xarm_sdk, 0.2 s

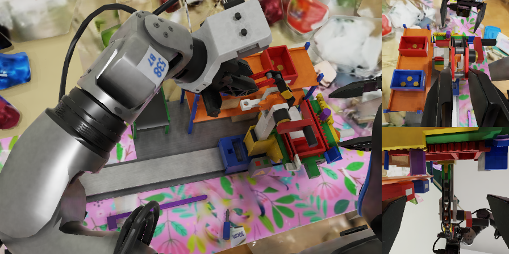R 241 -173 138, 24 90 -36, -97 26 0, 80. L 269 -2 264, -4 -79 -61, -100 4 1, 16. Camera 20 194 715, 40 -21 -89, -28 -95 10
right.set_servo_cartesian([241.0, -173.5, 138.0, 179.6, 69.1, -105.5])
right.set_gripper_position(828)
left.set_servo_cartesian([268.7, -2.2, 263.6, 179.5, -52.1, -92.1])
left.set_gripper_position(163)

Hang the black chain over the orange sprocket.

right.set_servo_cartesian([241.3, -173.4, 138.3, 179.6, 69.1, -105.6])
right.set_gripper_position(837)
left.set_servo_cartesian([269.1, 7.0, 254.6, 179.7, -52.5, -92.6])
left.set_gripper_position(5)
